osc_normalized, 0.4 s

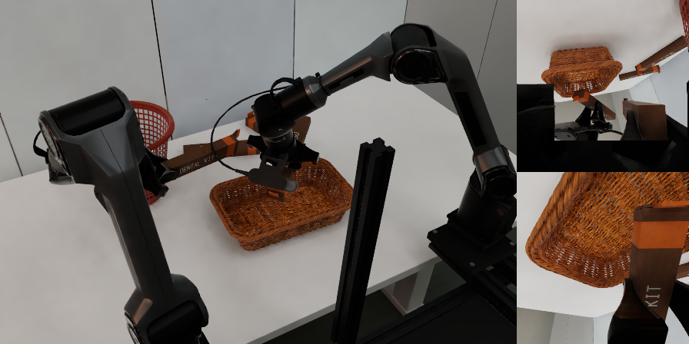R 303 -66 132, 35 -36 -87, 77 64 4, 35. L 354 173 176, 25 -79 -56, 97 18 18, 24. Camera -431 415 829, 67 -38 -63, -49 -87 0

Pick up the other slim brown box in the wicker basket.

[0.056, -0.052, 0.024, 0.057, -0.086, 0.048, 0.40, 0.000, 0.000, 0.000, 0.000, 0.000, 0.000, 0.59]
